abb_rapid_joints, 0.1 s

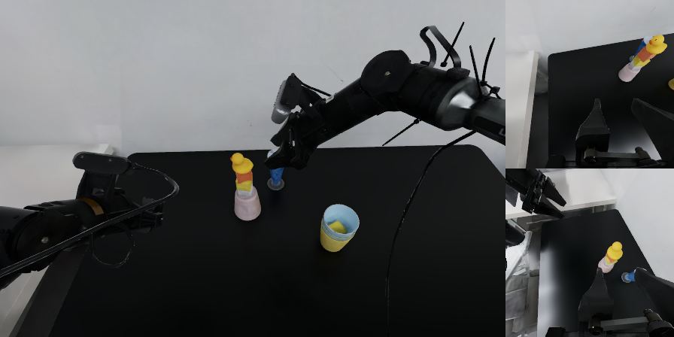R joints 26 104 -89 40 56 -68, 367 2 280, 17 65 -74, 97 -24 0, 52. L joints -9 60 -36 -1 29 1, 280 247 236, 64 -13 -76, -20 -98 0, 55. Camera 20 33 629, 66 2 -75, -1 -100 -4
T_ROB_R: MoveAbsJ [26.2,104.5,-89.4,39.5,55.9,-67.8], vmax, fine, tool0;
T_ROB_R: g_MoveTo 51.9;
T_ROB_L: MoveAbsJ [-8.7,60.4,-35.8,-0.9,28.8,1.2], vmax, fine, tool0;
T_ROB_L: g_MoveTo 55.1;

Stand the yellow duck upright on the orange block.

T_ROB_R: MoveAbsJ [25.5,101.4,-86.7,39.4,57.1,-68.3], vmax, fine, tool0;
T_ROB_L: g_MoveTo 55.0;
